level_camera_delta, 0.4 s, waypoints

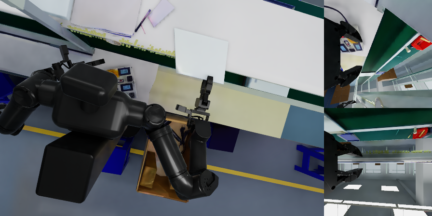R 306 938 55, 22 0 98, -1 -100 0, 46. L -279 1168 165, 75 57 33, 61 -79 -1, 90. Camera 1401, 7 99 -10, 100 -8 0

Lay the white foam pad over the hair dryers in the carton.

R502499512500500500495 L500500500500500500501
